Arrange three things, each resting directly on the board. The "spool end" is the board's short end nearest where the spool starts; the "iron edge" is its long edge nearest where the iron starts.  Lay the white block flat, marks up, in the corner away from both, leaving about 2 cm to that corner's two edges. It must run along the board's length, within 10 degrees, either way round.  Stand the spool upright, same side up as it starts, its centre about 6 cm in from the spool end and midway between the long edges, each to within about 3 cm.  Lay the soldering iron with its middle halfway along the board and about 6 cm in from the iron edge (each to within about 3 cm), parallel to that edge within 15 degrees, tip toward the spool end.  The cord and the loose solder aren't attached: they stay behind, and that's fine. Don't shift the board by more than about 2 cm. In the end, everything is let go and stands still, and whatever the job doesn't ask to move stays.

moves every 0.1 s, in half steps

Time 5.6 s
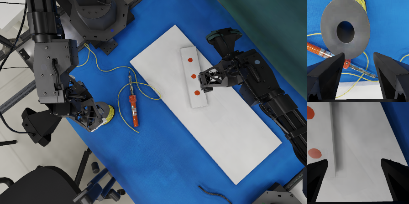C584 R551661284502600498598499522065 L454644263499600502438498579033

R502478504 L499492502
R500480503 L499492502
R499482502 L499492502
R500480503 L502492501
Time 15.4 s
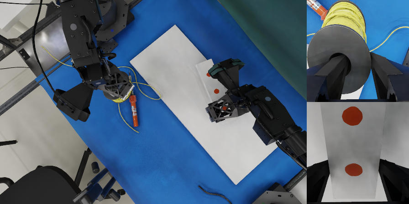C584 R558662262501600498592500539054 L469641281498600502417497556022

R566494464503486500490 L556492564497476497490
R568494461503486500490 L563492568497472497490
R569498460502486501490 L561494567498474499490
R568500458502486501490 L559494567498476499490
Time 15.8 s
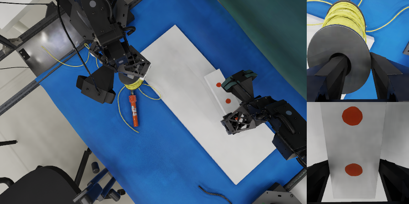C584 R569662255501600498587500549054 L480641292498600501410498543022

R571500458502486501490 L557496568498476499490
R569500460502486501490 L556496567498474499490
R568502456502486501490 L557496568498474499490
R566510457500486500490 L556502567500474500490
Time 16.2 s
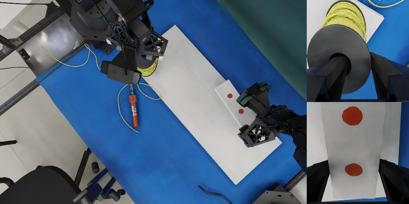C584 R580663248501600499582500558054 L490641303498600501404498529022

R566516457500486500490 L556508567500474500490
R562520459500486500490 L554510563498474499490
R543514471500492500490 L536506541498484499490
R530522481500496500490 L525522529500486500490
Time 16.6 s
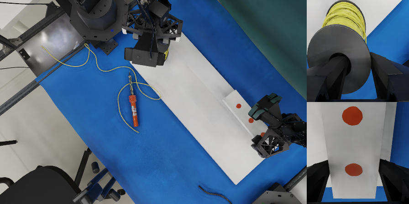C584 R589665242501600499577500564054 L498642312499600500401499515022

R520530486500494500490 L516536522500488500490
R520534486 L516542522500486500490
R517532486497496500490 L514536520500488500490
R513524488 L508522515500492500490
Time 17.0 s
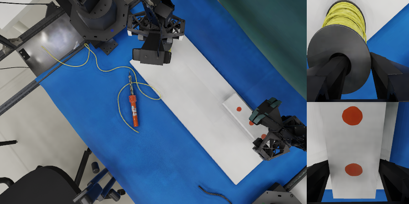C584 R591669240500600501575499567054 L501648314499600500400499509022

R508524491 L503520508
R507526492 L502520504
R507528492 L500520503
R507524492 L499516504
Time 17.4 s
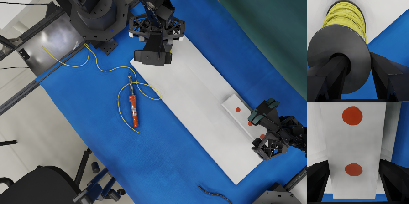C584 R591671240500600501574499567054 L501651315499600500400499508022

R507524492 L499516504
R507524492 L499518504
R507526492 L499518504
R505524491 L499516504
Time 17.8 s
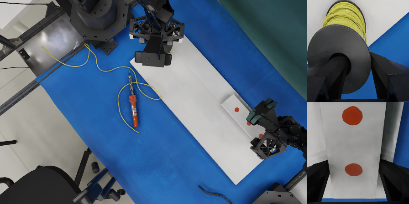C584 R591673240500600501574499567054 L501653315499600499400499508022

R506518490 L499508504
R507514492 L499508504
R506514490 L499508504
R505514491 L498508506
R505514491 L498508506
R506512490 L499508504
R506512490 L499506504
R505514491 L498508506
R506514490 L498508506
R505514491 L499506504
R505514491 L499506504
R506512490 L498508506
R505514491 L498508506
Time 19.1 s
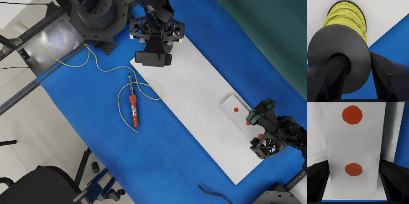C584 R591674240500600501574499567054 L501653315500600499400500508022

R506502490494502500514 L493500505502498501514
R505490491494502500511 L489492504502498501513
R507492492496502499510 L489492504502498501512
R505496497 L495494503
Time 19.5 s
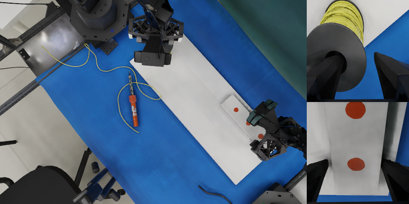C584 R591673239500600499574500567064 L500653315499600500400499507035

R504500501 L496498502
R504500501
R504502498
R504502498
R504486501 L499494502
R504472501 L500490500
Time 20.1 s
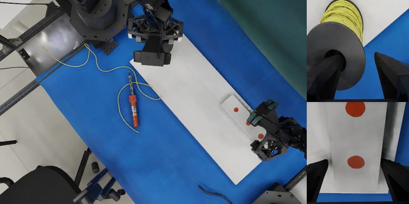C584 R592671239500600499574500567064 L500652315499600500400499507035

R505446504 L503474500
R503426505 L505460497
R506408490 L505430488
R508400473 L504406483
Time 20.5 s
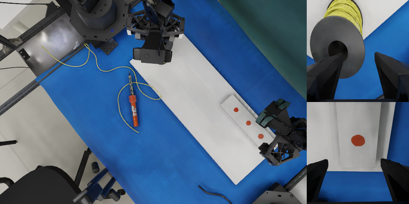C584 R592658237501600499574500567064 L500645314498600501400498507035

R510418458 L494422458498496499500
R511438454 L483448437498492499500
R509452450 L476466424498494499500
R509476463 L483480446
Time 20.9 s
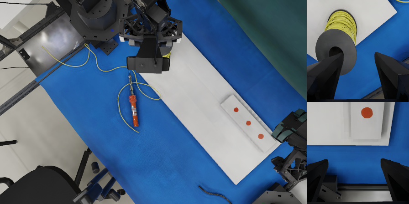C584 R593646230500600501574499567064 L496636305498600500400498503035

R508488470 L483496446498498499500
R506492471494502500500 L482508439498492499500
R508490470 L476514424498494499500
R507496477 L482510439
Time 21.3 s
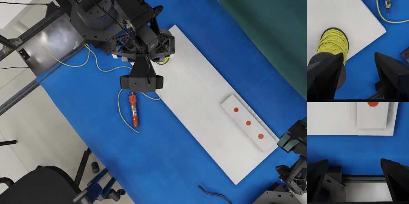C584 R593643226500600501574499567064 L492638295498600500400498499035

R506502487 L483514440498496499508
R504508493493502499500 L483520435498492499508
R504510495493500499500 L478526425498492499500
R503510497 L482518442
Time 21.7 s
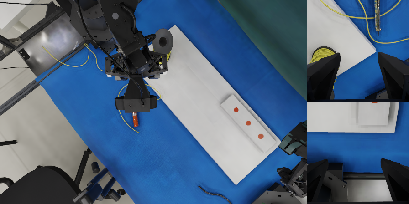C584 R594642225500600501575499567064 L488642285497600501400497494043

R503510497 L483520443497496497500
R503510497 L484526439498494499500
R503510497 L478534428498494499500
R503510497 L485524444
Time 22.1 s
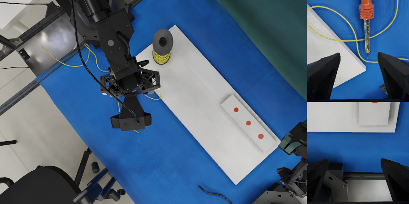C584 R594642225500600500575500567064 L483648275497600501400497491043

R503506500 L487530451497496497500
R504504498 L493538457497494497500
R503502500 L491540458497494497500
L493534462
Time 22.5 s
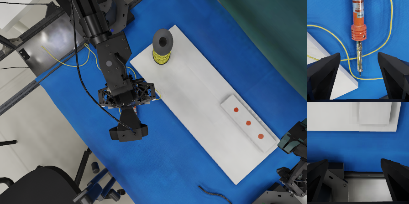C584 R594643225501600499575500566064 L481654270497600502401498487043

L497524470
L500520482
L503516487
L502514491497498497500
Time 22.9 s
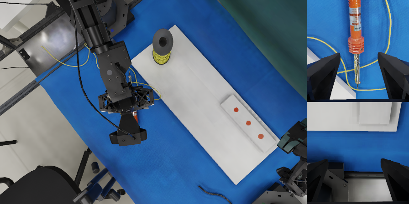C584 R594643224501600498575501566064 L480659266498600501401498486043

L502516494
L501518498
L500518500
L499518502
